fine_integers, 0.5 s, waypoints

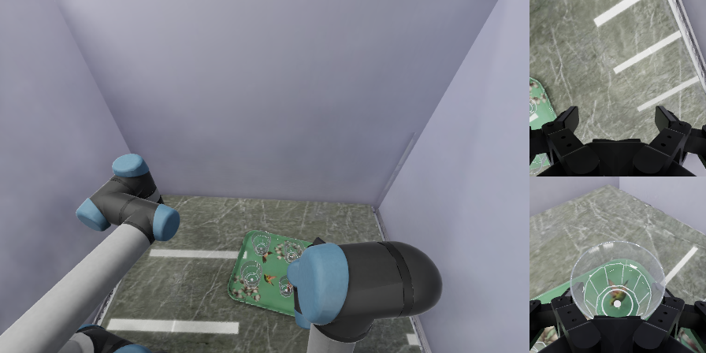R 397 -269 91, 54 -51 -67, -69 -72 0, 76. L 379 335 276, 0 0 -100, 48 88 0, 85. Camera -56 -27 980, 71 2 -71, 5 -100 1
39679,-26913,9109,24345,-9706,10823,7583,37893,33475,27613,-7749,-30427,15,8490

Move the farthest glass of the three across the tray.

39621,-26909,6560,24330,-9745,10855,6000,37901,33470,27619,-7746,-30424,15,8500
